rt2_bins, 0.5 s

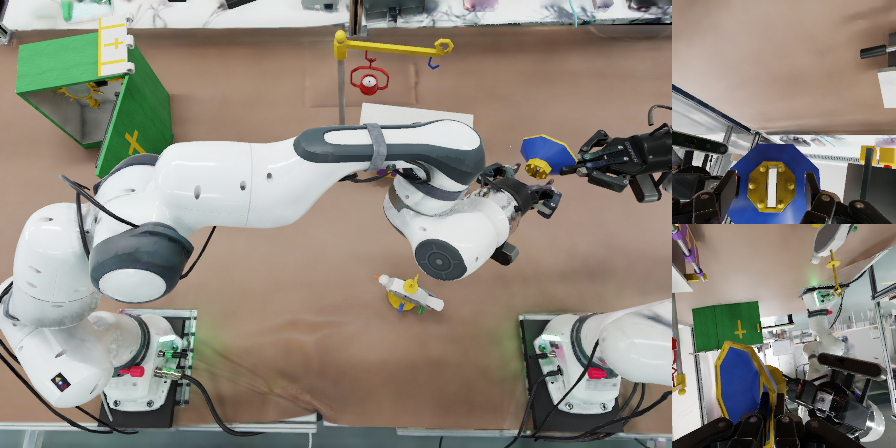R 301 -391 361, -10 97 -20, -99 -7 14, 5. L 290 -328 352, 57 -65 -50, 62 74 -25, 58. Camera -38 26 1051, 32 2 -95, 0 -100 -2

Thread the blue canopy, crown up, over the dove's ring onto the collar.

0 128 128 128 128 128 128 255 130 125 126 128 128 128 82
